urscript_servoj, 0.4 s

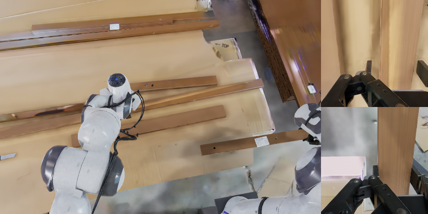R joints -3 1 -48 -146 1 146 -142, 279 -685 114, 0 0 -100, -100 2 0, 49. L joints -33 36 13 -111 -13 146 74, 582 105 17, 0 0 -100, 100 4 0, 69. Camera 97 19 1260, 35 -6 -93, -18 -98 0
servoj([-0.0566, 0.0104, -0.8433, -2.5514, 0.0137, 2.5562, -2.4825]) # right
rq_move(114) # right
servoj([-0.5819, 0.6270, 0.2197, -1.9309, -0.2302, 2.5430, 1.2960]) # left
rq_move(55) # left

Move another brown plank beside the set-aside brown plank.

rq_move(230) # right
servoj([-0.5799, 0.6276, 0.2191, -1.9291, -0.2303, 2.5473, 1.2998]) # left
rq_move(227) # left
